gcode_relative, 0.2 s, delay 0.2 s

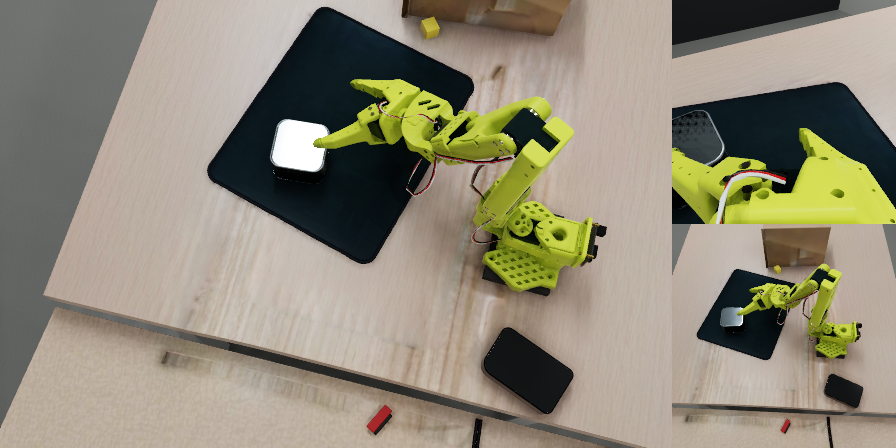R 230 -116 51, 79 -42 -44, -47 -88 0, 87. Camera 130 296 825, 9 -30 -95, -96 -27 0

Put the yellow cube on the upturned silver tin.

G91 G1 X-30.5 Y-41.7 Z-5.0 A7.6 B8.7 C-10.8 S87.9
